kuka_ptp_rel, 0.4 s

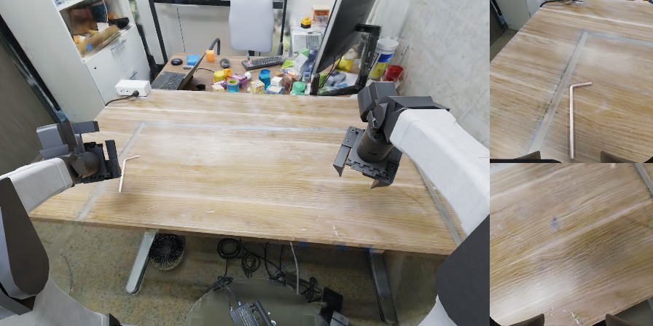R joints 5 101 94 -58 13 27, 388 -237 155, 43 -19 -88, -42 -91 0, 72. L joints 27 95 62 -5 8 7, 404 437 98, 75 23 -61, 29 -96 0, 70. Camera -21 -6 624, 69 7 -72, 9 -100 -1

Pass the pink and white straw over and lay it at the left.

R: GRIP(73.8)
L: PTP_REL {A1 0.18, A2 -1.12, A3 -0.16, A4 -0.94, A5 0.11, A6 0.03}
L: GRIP(73.6)
